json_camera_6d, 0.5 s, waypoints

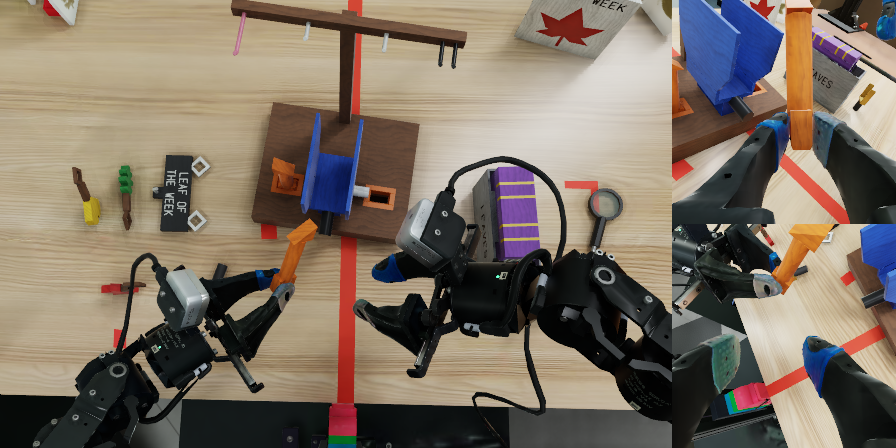R 32 64 629, -81 2 59, 40 -70 59, 38. L -57 62 693, 81 -53 24, 57 65 -49, 14. Camera 822, 0 -22 -98
{"right": {"position": [0.032, 0.064, 0.629], "rotation": [-0.427, -0.711, -0.559, 0.403, -0.703, 0.586], "gripper": 0.038}, "left": {"position": [-0.057, 0.062, 0.693], "rotation": [-0.103, -0.541, -0.834, 0.574, 0.653, -0.494], "gripper": 0.014}}

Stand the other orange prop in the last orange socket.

{"right": {"position": [0.032, 0.064, 0.629], "rotation": [-0.427, -0.711, -0.559, 0.404, -0.703, 0.586], "gripper": 0.039}, "left": {"position": [-0.014, 0.090, 0.691], "rotation": [-0.226, -0.383, -0.896, 0.334, 0.833, -0.441], "gripper": 0.000}}
